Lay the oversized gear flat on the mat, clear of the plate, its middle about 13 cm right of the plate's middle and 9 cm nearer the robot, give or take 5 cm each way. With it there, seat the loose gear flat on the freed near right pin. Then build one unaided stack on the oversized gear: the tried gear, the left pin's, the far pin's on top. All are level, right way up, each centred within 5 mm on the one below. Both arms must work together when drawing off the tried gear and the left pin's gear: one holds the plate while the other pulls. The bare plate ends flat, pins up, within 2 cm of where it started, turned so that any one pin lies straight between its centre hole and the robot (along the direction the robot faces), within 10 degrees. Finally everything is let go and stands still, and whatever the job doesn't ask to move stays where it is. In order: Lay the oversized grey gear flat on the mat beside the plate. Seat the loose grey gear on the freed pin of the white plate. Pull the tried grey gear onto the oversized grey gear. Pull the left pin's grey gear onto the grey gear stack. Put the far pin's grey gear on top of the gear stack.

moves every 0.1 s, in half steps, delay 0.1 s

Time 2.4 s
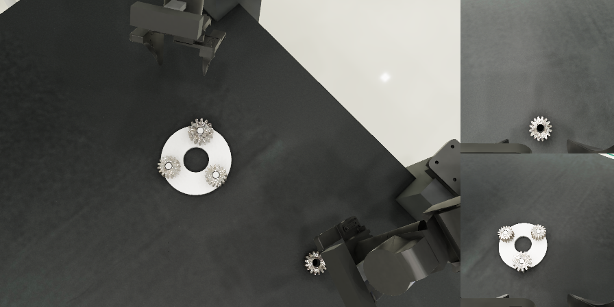C578 R483678317485572432402498520074 L546690237442577474458499591073

R534578485503490500500 L509542508
R518568481 L513530510
R508558480 L514522511
R504548484 L520524514503502494500
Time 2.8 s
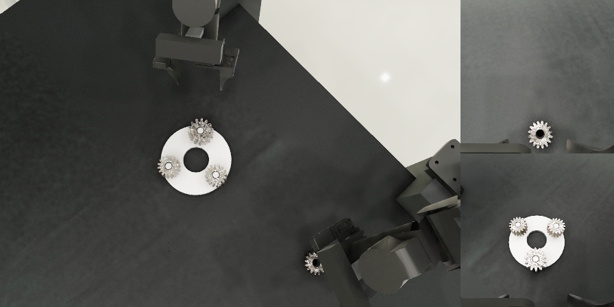C578 R489688313491573433401499512074 L544693236439575473458499591073

R504542493 L524528515503502491500
R500534503 L529530516504502490500
R499532507 L527528515504500490500
R497534509507502501500 L516518509504500493500
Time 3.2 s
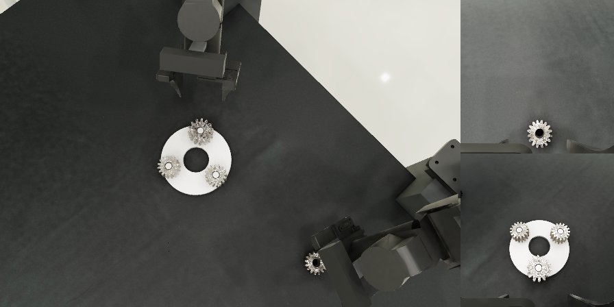C578 R490691309491571430401499512074 L546695237440575473458499591073

R497540509508502500500 L504506504
R497540509510502501500 L501502501
R496534504507502501500
R497528503
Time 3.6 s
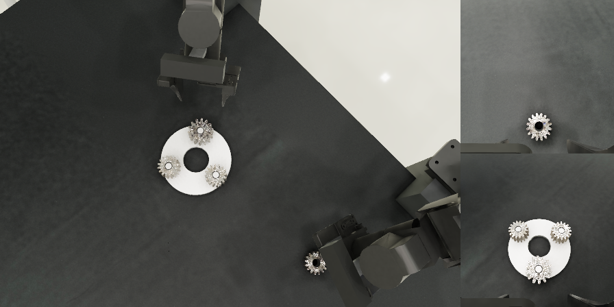C578 R490695308491572431401499512074 L547697238442577474459499591073

R497520503
R496516504
R497516506
R496516507
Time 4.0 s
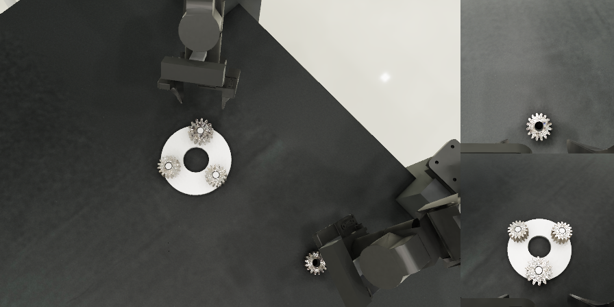C578 R490696308491572431401499512074 L547697238442577474459499591073

R497518509507502501500
R497516509507502501500
R497508506
R499504504
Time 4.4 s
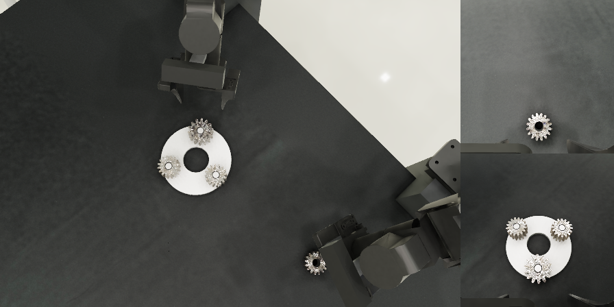C578 R489697308490573432401498513074 L547697238442577474459499591073

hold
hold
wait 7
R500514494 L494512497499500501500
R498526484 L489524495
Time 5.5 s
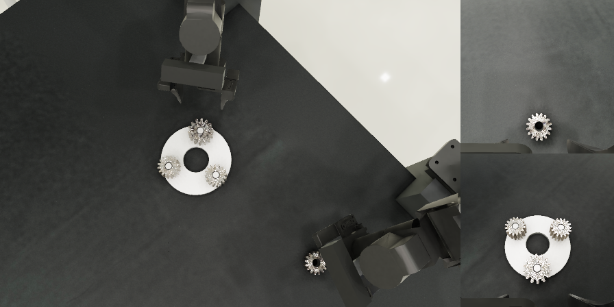C578 R489698308489573433401498513074 L547697238442577474459499591073

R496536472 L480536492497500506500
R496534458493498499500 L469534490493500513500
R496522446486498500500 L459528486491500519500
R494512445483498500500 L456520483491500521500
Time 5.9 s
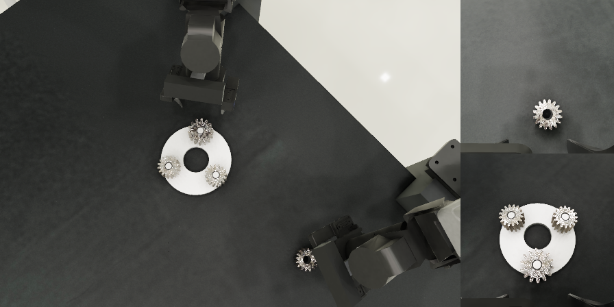C578 R489706308490578438401497513074 L548705238445580476459499591073

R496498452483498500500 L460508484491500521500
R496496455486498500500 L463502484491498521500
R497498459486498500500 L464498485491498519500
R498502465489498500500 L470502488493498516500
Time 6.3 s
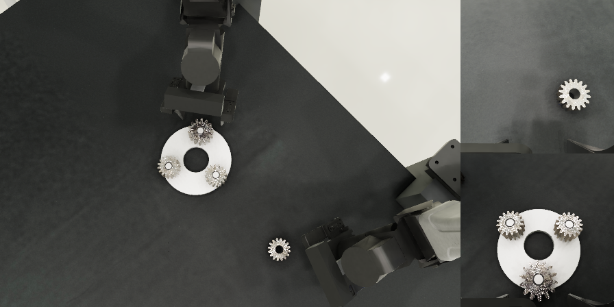C578 R489709303490576436401498513074 L544710237442577475459499591073

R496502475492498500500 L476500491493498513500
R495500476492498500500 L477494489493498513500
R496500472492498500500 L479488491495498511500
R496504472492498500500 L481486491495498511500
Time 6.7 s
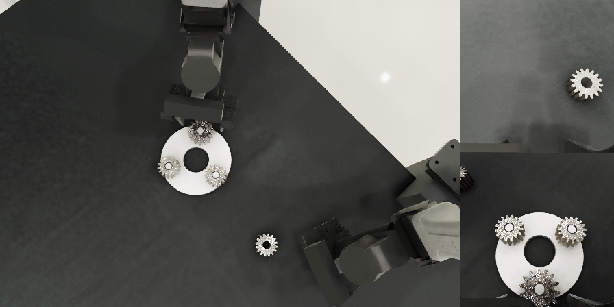C578 R489711301490576435401498513074 L543711237440576474460499592073

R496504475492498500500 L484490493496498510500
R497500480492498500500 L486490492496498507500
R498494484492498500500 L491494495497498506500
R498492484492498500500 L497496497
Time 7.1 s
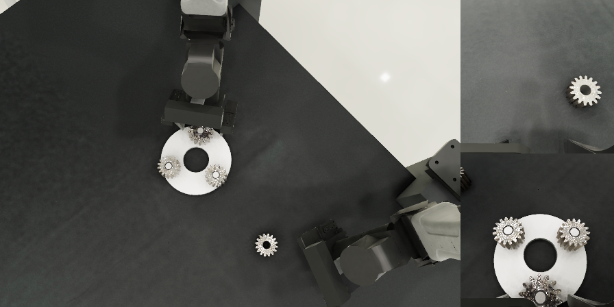C578 R489712299490576435401498513074 L541710236437573473460499591073

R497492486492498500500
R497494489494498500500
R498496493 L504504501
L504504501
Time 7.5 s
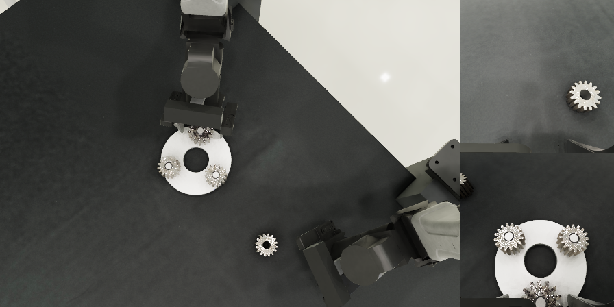C578 R488711297489573433401498513074 L540710236436572472459499591073

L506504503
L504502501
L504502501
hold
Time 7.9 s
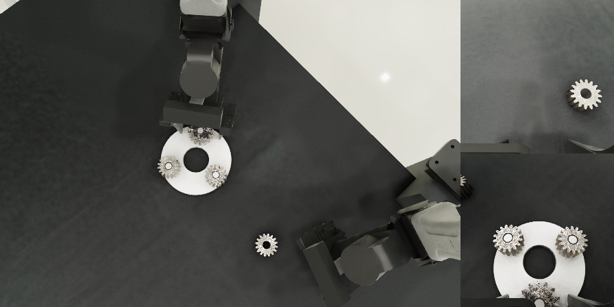C578 R488711297489573433401497513074 L541710236436572472459499591073

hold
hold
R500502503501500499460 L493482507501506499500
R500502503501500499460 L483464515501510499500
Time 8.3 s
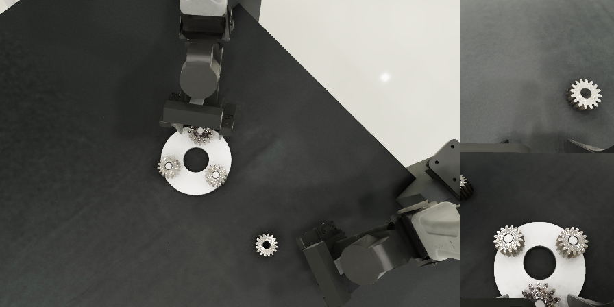C578 R488711297489573432401498513067 L541710236437572472459499591073

R500502503501500499475 L464450529500518500500
R500502503501500499488 L443442540499524501500
R500502503500500500488 L430460544501528499500
R502502504500500500488 L429478546501526496500
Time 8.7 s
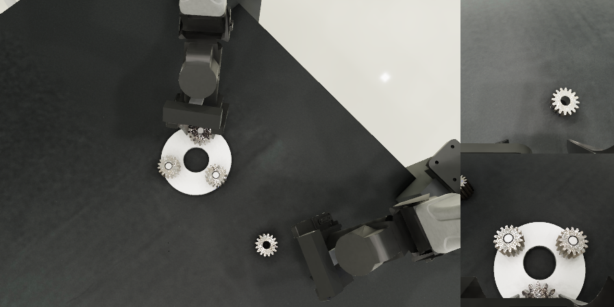C578 R488711297490573432401498513047 L535704240433571477467499594073

R502502504 L443502531503518494500
L452520518501512493500
R500492500 L463538504503506491500
R500480494 L465540497501504493500
